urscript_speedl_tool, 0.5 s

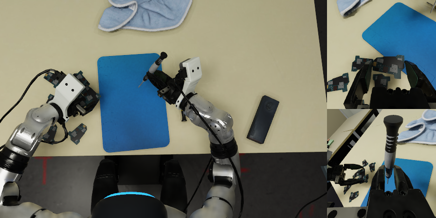R 35 703 223, -68 33 66, 72 47 51, 14. L -142 786 185, 52 65 55, 73 0 -69, 58. Camera 855, 9 98 18, 100 -9 0

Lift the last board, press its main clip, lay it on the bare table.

speedl(in_tool([0.002, 0.000, 0.000, 0.00, 0.00, 0.01]), a=5) # right
rq_move(255) # right
speedl(in_tool([-0.077, -0.092, -0.072, 0.25, 0.00, -0.21]), a=5) # left
rq_move(120) # left
